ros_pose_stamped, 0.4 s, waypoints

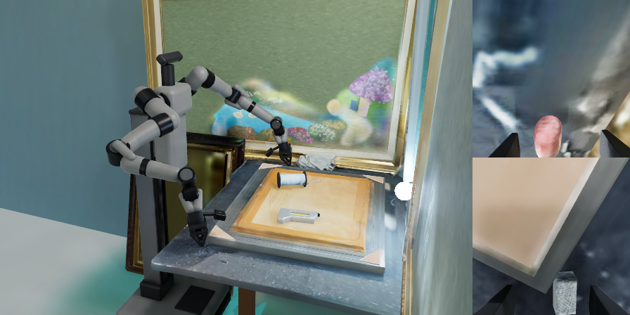R 320 -423 17, 13 10 -99, 50 -87 -2, 39. L 449 491 23, 28 21 -94, -22 96 16, 41. Camera 899 -1661 847, -31 89 -34, 94 33 0
right_pose: {position: {x: 0.3202, y: -0.4232, z: 0.0170}, orientation: {x: -0.963, y: -0.256, z: -0.077, w: 0.029}}
right_gripper: {position: 0.0389}
left_pose: {position: {x: 0.4494, y: 0.4914, z: 0.0231}, orientation: {x: -0.095, y: 0.980, z: 0.094, w: 0.150}}
left_gripper: {position: 0.0411}

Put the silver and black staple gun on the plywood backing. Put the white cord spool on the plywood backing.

right_pose: {position: {x: 0.3240, y: -0.4264, z: 0.0148}, orientation: {x: -0.963, y: -0.257, z: -0.083, w: 0.020}}
right_gripper: {position: 0.0396}
left_pose: {position: {x: 0.4500, y: 0.4900, z: 0.0169}, orientation: {x: -0.095, y: 0.980, z: 0.093, w: 0.148}}
left_gripper: {position: 0.0424}
